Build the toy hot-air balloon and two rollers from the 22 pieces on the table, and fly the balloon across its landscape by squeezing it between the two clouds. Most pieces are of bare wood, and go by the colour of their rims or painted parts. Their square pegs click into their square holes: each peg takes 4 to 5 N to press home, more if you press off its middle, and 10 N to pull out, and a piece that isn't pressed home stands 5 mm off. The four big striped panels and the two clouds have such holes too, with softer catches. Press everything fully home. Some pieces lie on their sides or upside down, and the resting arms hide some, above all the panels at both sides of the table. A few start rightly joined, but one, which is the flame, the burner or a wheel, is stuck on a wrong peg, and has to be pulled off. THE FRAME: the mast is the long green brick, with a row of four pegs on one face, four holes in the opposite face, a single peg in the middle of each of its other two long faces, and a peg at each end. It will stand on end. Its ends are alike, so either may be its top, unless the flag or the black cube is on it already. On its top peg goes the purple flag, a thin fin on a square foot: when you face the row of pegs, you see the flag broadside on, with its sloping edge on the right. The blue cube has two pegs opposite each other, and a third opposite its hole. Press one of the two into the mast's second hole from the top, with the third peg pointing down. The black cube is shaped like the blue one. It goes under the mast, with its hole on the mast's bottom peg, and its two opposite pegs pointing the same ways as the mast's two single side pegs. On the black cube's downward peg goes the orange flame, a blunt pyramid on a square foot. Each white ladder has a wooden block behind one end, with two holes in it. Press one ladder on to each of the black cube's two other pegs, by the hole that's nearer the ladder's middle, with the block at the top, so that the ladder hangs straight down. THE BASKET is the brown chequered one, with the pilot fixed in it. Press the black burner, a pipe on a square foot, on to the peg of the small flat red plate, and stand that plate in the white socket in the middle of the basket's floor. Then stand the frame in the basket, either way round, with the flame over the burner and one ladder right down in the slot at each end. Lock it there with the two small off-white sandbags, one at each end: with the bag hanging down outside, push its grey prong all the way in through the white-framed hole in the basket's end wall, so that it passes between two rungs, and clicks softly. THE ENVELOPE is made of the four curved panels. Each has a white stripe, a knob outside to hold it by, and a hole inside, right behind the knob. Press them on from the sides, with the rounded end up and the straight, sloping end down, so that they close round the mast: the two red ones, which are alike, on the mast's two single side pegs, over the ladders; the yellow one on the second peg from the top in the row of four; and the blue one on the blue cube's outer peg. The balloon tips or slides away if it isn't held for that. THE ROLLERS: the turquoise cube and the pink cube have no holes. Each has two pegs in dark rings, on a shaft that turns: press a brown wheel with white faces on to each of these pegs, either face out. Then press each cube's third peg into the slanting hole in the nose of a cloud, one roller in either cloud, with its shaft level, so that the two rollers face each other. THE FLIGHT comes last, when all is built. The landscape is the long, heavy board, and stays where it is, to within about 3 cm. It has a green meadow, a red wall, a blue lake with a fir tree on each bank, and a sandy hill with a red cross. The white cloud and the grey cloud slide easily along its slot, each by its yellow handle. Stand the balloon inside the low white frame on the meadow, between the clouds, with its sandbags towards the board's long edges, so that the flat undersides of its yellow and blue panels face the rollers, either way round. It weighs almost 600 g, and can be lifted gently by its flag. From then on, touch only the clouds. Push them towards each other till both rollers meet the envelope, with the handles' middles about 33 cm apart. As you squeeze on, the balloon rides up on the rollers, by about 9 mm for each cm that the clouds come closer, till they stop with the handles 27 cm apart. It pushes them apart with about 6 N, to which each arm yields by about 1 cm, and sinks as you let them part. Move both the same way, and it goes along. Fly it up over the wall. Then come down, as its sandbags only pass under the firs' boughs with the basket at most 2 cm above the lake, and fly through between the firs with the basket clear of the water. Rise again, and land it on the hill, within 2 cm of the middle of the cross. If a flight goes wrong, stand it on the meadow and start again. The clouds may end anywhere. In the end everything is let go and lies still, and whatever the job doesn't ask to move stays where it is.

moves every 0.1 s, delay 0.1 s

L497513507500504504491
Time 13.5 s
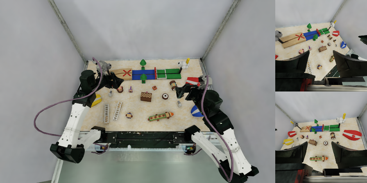C561 R562659347477522595595526517090 L467660365563526574576459450089

L495526514500507508491
L494538519501511511494
L493543521502513513491
L494538520504516513491
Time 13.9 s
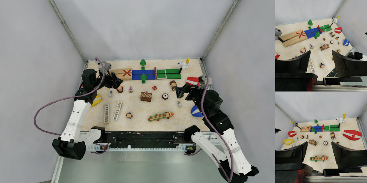C561 R562659347477522595595526517090 L465671370563535569577463448079

L496531520507517513493
L496530521508518513490
L496531521508518513491
L495530521508518512494
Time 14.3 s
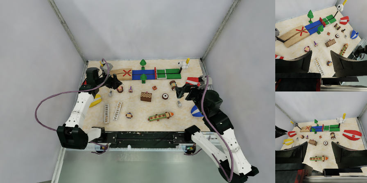C561 R562659347477522595595526517090 L463685375567544560574472438064

L494529522508517512492
L494527523509517512492
L495524524509517511494
L494523525509518511500
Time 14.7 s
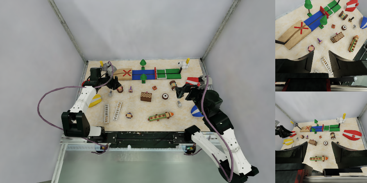C561 R562659347477522595595526517090 L461699381568553551568481429056

L494523525508518511500
L493524524508517511500
L496525519507516510500
L498523514506515509500
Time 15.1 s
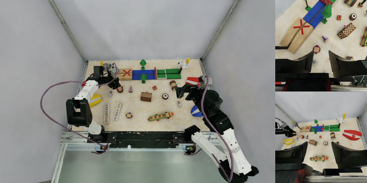C561 R562659347477522595595526517090 L459711387568560543559490420056

L499519511505513507500
L499513511505511506500
L500505509505508504500
L501503507505505502500
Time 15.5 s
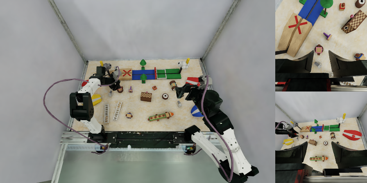C561 R562659347477522595595526517090 L458719389568564537551495414056

L501502506504504501500
L501504506504503500500
L501507505503502500500
L502509503
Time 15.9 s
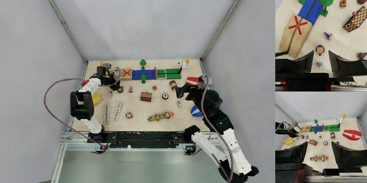C561 R562659347477522595595526517090 L458720390568563537550498413056

L502511501
L501512501
L501509501
L501506501
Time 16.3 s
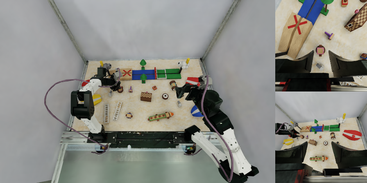C561 R562659347477522595595526517090 L458723390568563538550498413056

L502503501
L501502501
L501502500
L501502500
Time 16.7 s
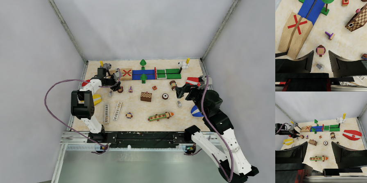C561 R562659347477522595595526517090 L458723390568563538550499413056

L502502500
L502502500
L501502500
L501502500
L501502500
L502502500
L502501500
hold
L500510500
L499516501
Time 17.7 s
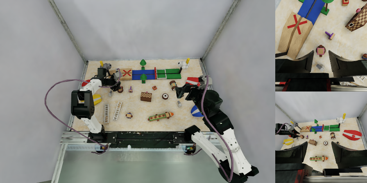C561 R562659347477522595595526517090 L458724391568563538550499413056

L498521501
L499516501
L499511503501500499500
L499508504
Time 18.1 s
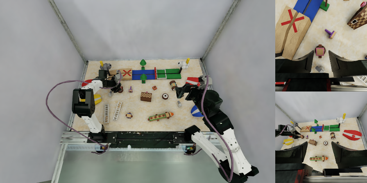C561 R562659347477522595595526517090 L458730390568564537549497413056

L499508503
L498511502
L498508501
L498507502
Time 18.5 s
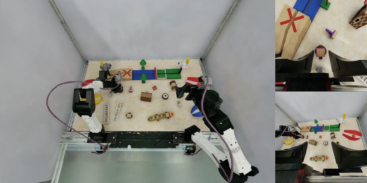C561 R562659347477522595595526517090 L458732391568564537549498413056

L498507502
L498507502
L498506500
L498504500
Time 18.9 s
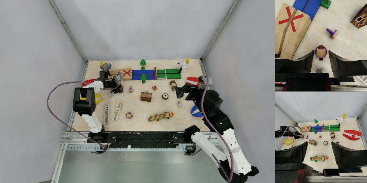C561 R562659347477522595595526517090 L458734391568563537549499413056

L498502500
L498501501
L498501500
L498501500
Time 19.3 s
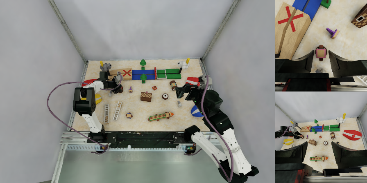C561 R562659347477522595595526517090 L458734391568563538550499413056

L498501500
L498501500
L498501500
L498501500
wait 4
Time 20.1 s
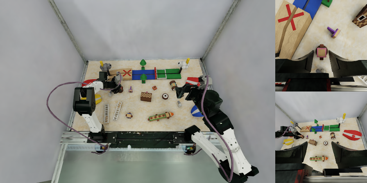C561 R562659347477522595595526517090 L457735391567563538550499414056

L502499499
L502499499500501499460
L502499499500501499460
L502500499500501499460
L501500499500500499470
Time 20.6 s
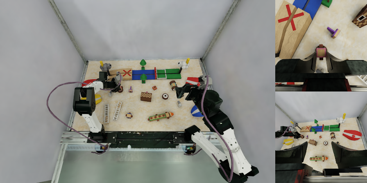C561 R562659347477522595595526517090 L457734391567563538550499413031

L501500499500500499470
L501500499500500499470
hold
hold
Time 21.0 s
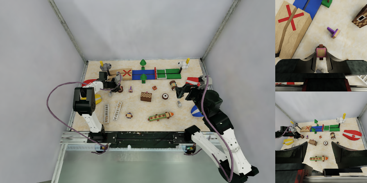C561 R562659347477522595595526517090 L457734391568563538550499413031

hold
hold
hold
R486505497497497504500 L501490499
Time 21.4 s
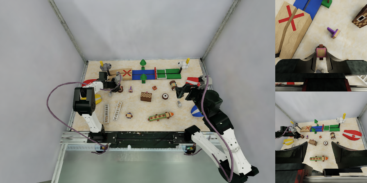C561 R562659347477522595595526517090 L457734391568563538550499413031

R472510494493494508500 L501481499
R465513493491493510500 L501475499
R464518494488495512500 L501466498
R465522496486497512500 L501456501
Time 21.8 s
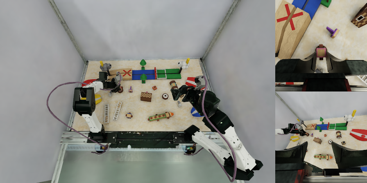C561 R552660344464525590590534527090 L457734390568564536550495413031

R468521497487499512500 L501452505504500500490
R466519496488498512493 L501452507500497498490
R464517497488498514493 L501456504494494496490
R466512497490498514495 L501462502491493495490
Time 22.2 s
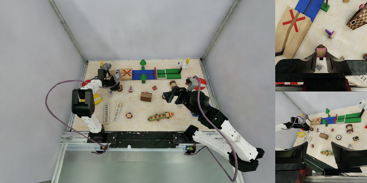C561 R541667341455533583584546528084 L457726391568564536551494414031

R462511497490497515500 L501466497488491494490
R459510496490496516500 L501469492485490493490
R461508497491496515500 L501471490486490493490
R459508496490495516495 L502471488486490493490
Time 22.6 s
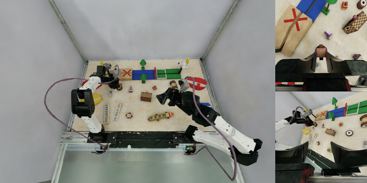C561 R530673340447536576577558526084 L457721389568566533558480421031

R456507494490493517495 L502472486485490492490
R458505493491493517500 L502472486487491492490
R456506491490492518500 L502470487488490492490
R454504491490492519500 L503470486488490492490
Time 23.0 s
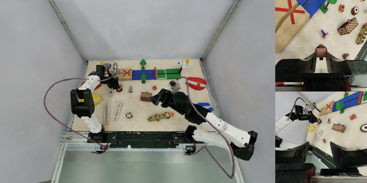C561 R518678338438537569568569524079 L457720385568568528563465431031

R457502491491493518500 L504470487489490493490
R455502491491492518500 L504468486489490492490
R454502490490492519500 L504468485488490492490
R458500491491492518500 L503470486489490492490
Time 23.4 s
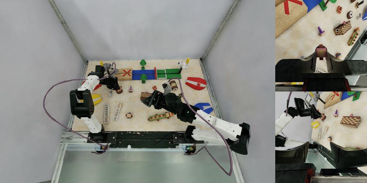C561 R505684336429537560558579520079 L458717380569568525567452443031

R456499490491492519500 L503470485488490492490
R455498489491491520500 L503471484488490492490
R458497490491492519500 L503472485489491492490
R456498490491491519500 L504472483488490492490
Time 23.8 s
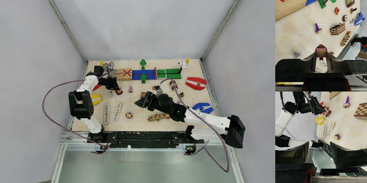C561 R493689334421534551547587514079 L458715376570568522569442457031

R455496491490491520500 L504473481486490492490
R458494491492491520500 L504475481487490492490
R459494497494493516500 L504476478484489491490
R460490503496495514500 L504477475482488490490
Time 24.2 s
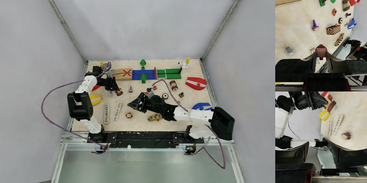C561 R481694333414529542536593508079 L458711373572566520569434472031

R470485504499496512500 L505477471479487489490
R478476503501497511500 L505477469478486489490
R487469501503498511500 L506476468477486489490
R490469501503499510500 L506476469477486489490
